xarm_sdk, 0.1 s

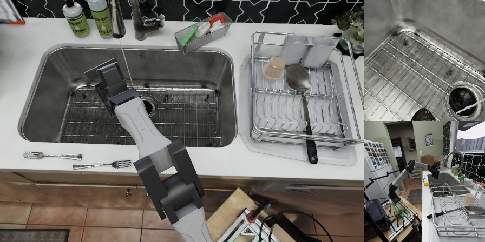R 611 -142 272, 71 -8 -70, -14 -99 -2, 28. Camera 150 0 1001, 33 -31 -89, -69 -73 0
arm.set_servo_cartesian([611.4, -142.1, 272.1, -178.1, -45.9, -9.1])
arm.set_gripper_position(325)

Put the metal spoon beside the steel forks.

arm.set_servo_cartesian([619.7, -138.3, 308.7, -178.8, -49.4, -7.2])
arm.set_gripper_position(259)
